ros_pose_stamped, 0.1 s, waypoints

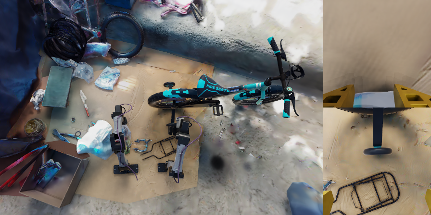R 268 -223 305, 46 2 -89, 1 -100 -1, 93. L 379 220 32, -2 1 -100, 25 -97 -1, 37. Camera -23 4 1699, 31 -8 -95, -4 -100 7
right_pose: {position: {x: 0.2680, y: -0.2225, z: 0.3046}, orientation: {x: -0.972, y: -0.004, z: -0.235, w: 0.008}}
right_gripper: {position: 0.0930}
left_pose: {position: {x: 0.3788, y: 0.2197, z: 0.0316}, orientation: {x: -0.992, y: -0.124, z: 0.011, w: 0.006}}
left_gripper: {position: 0.0373}

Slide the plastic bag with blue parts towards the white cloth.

right_pose: {position: {x: 0.2679, y: -0.2225, z: 0.3047}, orientation: {x: -0.972, y: -0.004, z: -0.235, w: 0.009}}
left_pose: {position: {x: 0.3956, y: 0.2205, z: 0.0200}, orientation: {x: -0.993, y: -0.115, z: -0.027, w: 0.007}}
left_gripper: {position: 0.0360}
